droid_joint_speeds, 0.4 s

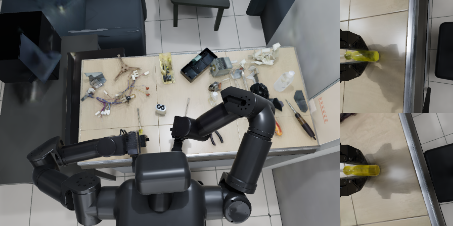R joints 62 -160 -39 -134 -1 30 46, 319 -86 18, 19 -6 -98, 21 98 -2, 22. L joints -43 56 -73 -139 -57 -7 -88, 292 120 20, 31 -1 -95, -9 99 -4, 22. Camera 20 -37 1276, 31 1 -95, 0 -100 -1

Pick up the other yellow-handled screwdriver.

[0.00, 0.00, 0.00, 0.00, 0.00, 0.00, 0.00, 0.63, 0.00, 0.00, 0.00, 0.00, -0.01, 0.01, 0.00, 0.63]
